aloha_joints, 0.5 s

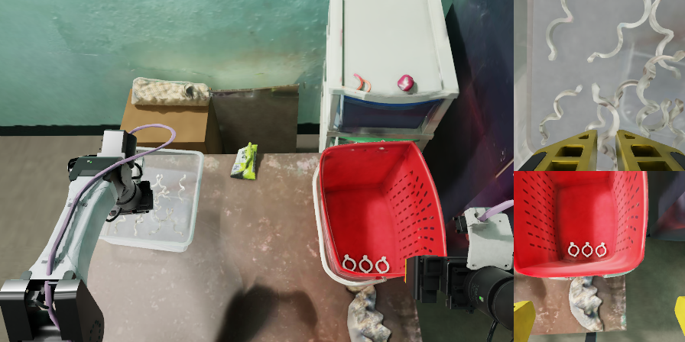R joints -13 77 99 -83 -5 -11, 278 -299 312, 49 -2 -87, -1 -100 1, 94. L joints 0 130 112 -62 -2 -6, 479 257 65, 16 4 -99, 12 -99 -2, 12. Camera 153 -1 864, 46 -2 -89, -1 -100 1
[0.003, 2.267, 1.948, -1.088, -0.040, -0.112, 0.12, -0.225, 1.348, 1.722, -1.444, -0.092, -0.193, 1.00]

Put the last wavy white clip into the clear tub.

[0.012, 2.290, 1.852, -0.902, -0.020, -0.074, 0.39, -0.225, 1.348, 1.722, -1.444, -0.092, -0.193, 1.00]
